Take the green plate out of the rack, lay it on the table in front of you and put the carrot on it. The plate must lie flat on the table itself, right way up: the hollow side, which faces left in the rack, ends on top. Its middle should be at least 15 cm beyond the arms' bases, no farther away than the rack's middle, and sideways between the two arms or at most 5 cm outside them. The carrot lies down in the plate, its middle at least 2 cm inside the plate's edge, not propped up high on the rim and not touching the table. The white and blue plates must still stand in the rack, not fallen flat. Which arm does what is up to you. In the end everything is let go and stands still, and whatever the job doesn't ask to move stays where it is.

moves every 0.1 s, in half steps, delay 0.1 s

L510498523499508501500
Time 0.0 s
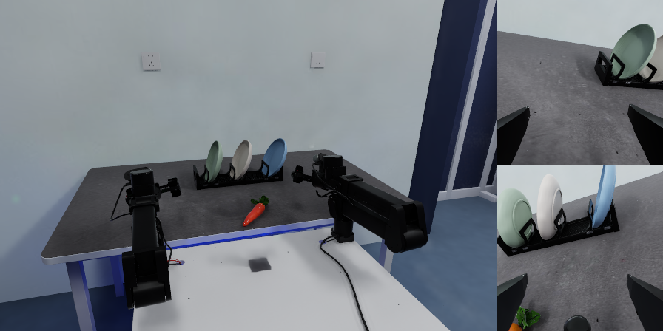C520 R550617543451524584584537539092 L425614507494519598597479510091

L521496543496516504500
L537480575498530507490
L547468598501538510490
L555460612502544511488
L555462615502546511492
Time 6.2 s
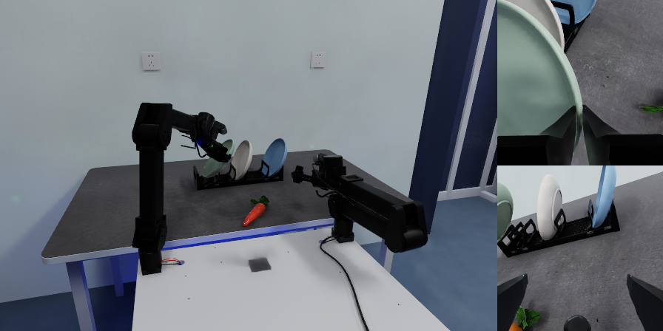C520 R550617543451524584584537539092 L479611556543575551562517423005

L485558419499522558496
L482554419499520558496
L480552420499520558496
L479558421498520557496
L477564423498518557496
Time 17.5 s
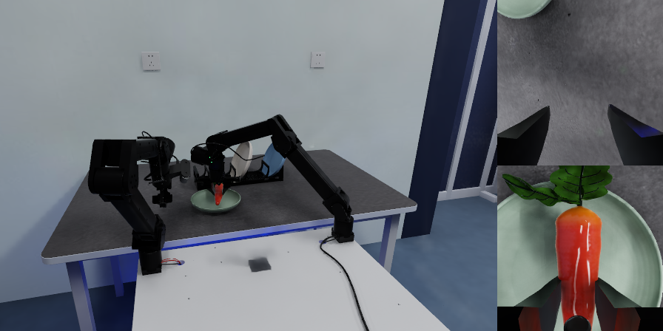C520 R471641548498594533600501502027 L429623504491589545515546412054

R496504496
R496504496
R497502497
R497502500
hold
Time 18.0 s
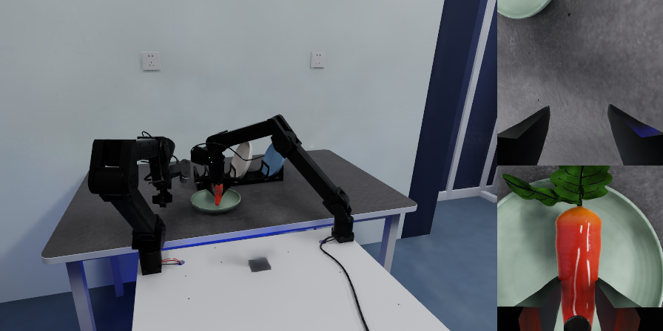C520 R471641548498595532600502502027 L429623504491589545515546412054

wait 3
R500506497
R500512494
R499512496
R497512494
R496514493
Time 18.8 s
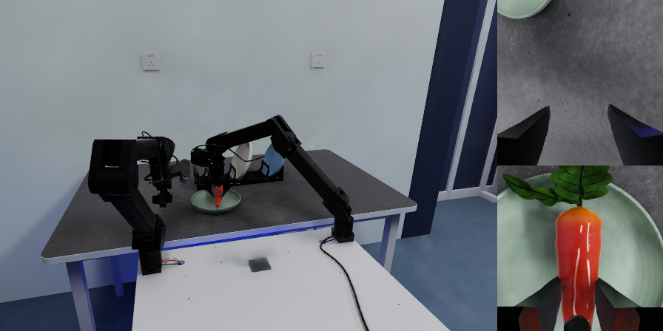C520 R471643547498595531600501503027 L429623504491589545515546412054

R499512493
R496512496
R499514499
R497510500
R497512500
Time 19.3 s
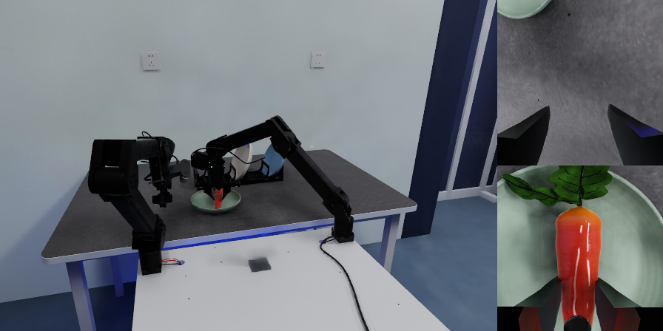C520 R471646546498595531600501503027 L429623504491589545515546412054

R497512500
R499516499
R500500500
R500500500
hold
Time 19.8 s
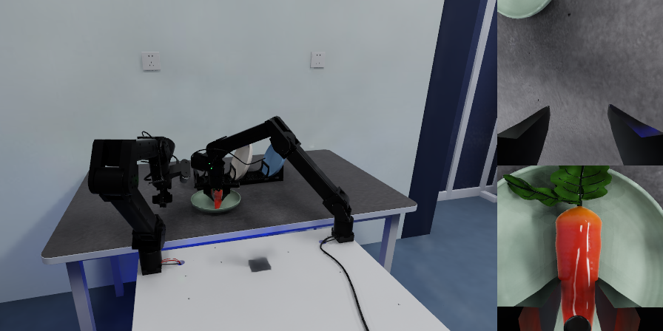C520 R471647547497595532600502503027 L429623504491589545515546412054

hold
hold
hold
R500500500500500500520
R500502500500500500520
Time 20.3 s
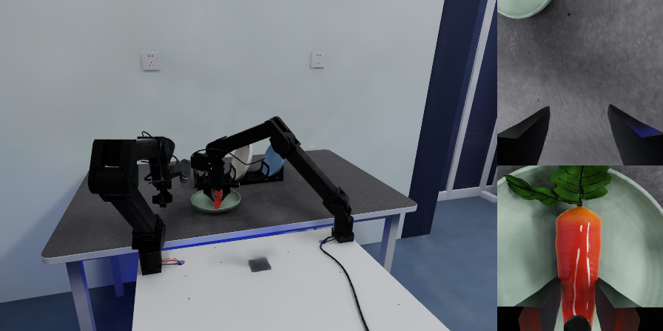C520 R471647547498595532600502503030 L429623504491589545515546412054

R500502500500500500516
hold
hold
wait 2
R500482494501500501509
R500462489501500501509
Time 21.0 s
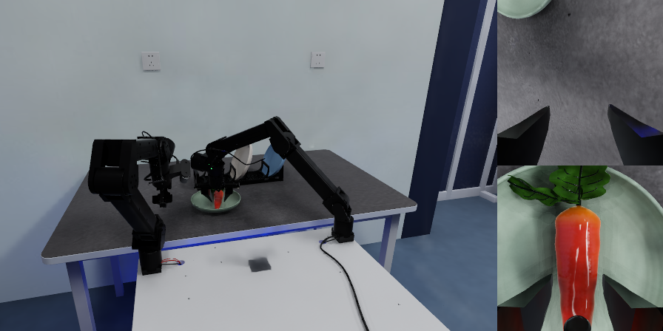C520 R471647547498595532600501503050 L429623504491589545515546412054

R499440482500500500508
R498428480501500501505
R502424482500500500509
R505420485500502500507
R508414485500502500512
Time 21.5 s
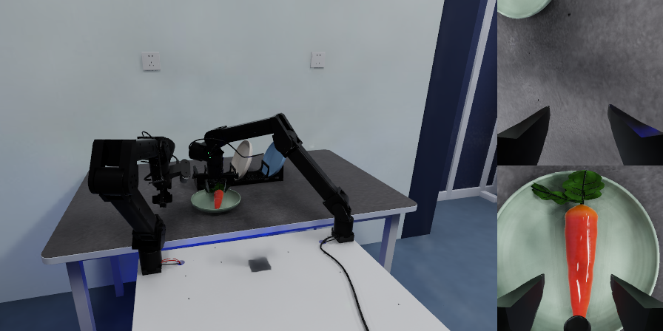C520 R470632543497595532600502503064 L429623504491589545515546412054

R506410483501500499509
R508442488500500497505
R509480495
R510502499
R504500502
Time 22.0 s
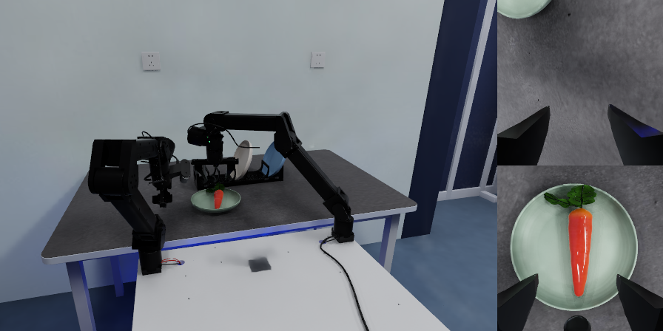C520 R470621540497595531600502504072 L429623504491589545515546412054

R503496503
R501496501
hold
hold
hold
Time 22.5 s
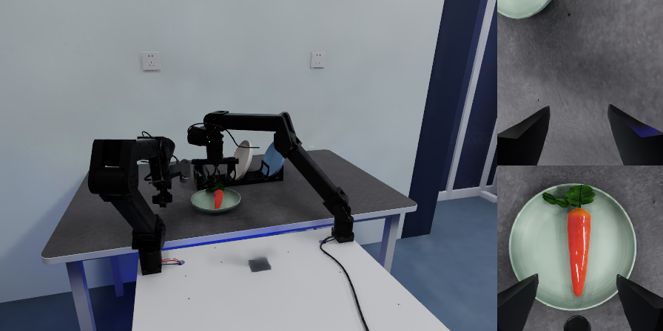C520 R470621541497595531600502503072 L429623504491589545515546412054

hold
hold
hold
hold
hold
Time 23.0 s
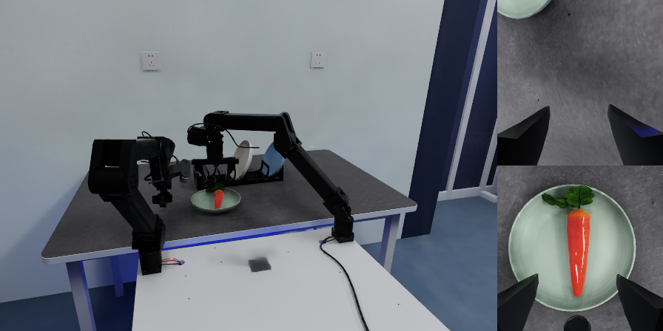C520 R470621541498595532600501503072 L429623504491589545515546412054

hold
hold
hold
hold
hold
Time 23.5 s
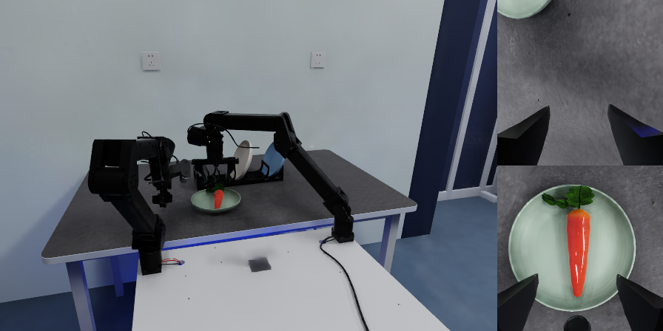C520 R470621541498595532600501503072 L429623504491589545515546412054

hold
hold
hold
hold
hold
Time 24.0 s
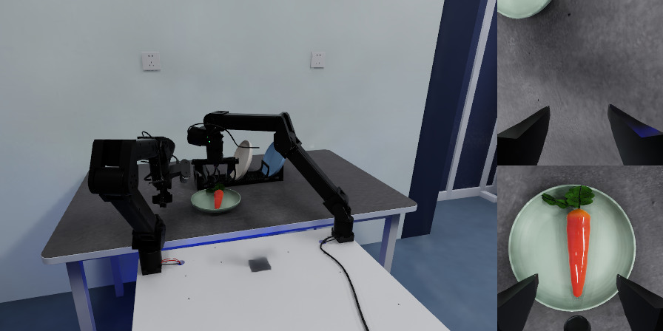C520 R470621541498595532600501503072 L429623504491589545515546412054

done
